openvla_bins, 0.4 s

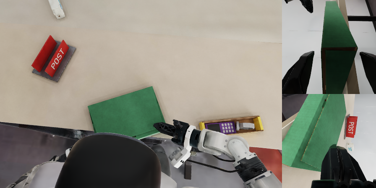R 49 97 605, -85 -21 49, -38 -41 -83, 0. L -127 158 652, 88 -44 15, -2 30 95, 62. Camera 684, 0 -29 -96

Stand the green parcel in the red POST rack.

166 111 128 138 115 156 0 133 125 129 128 128 128 196
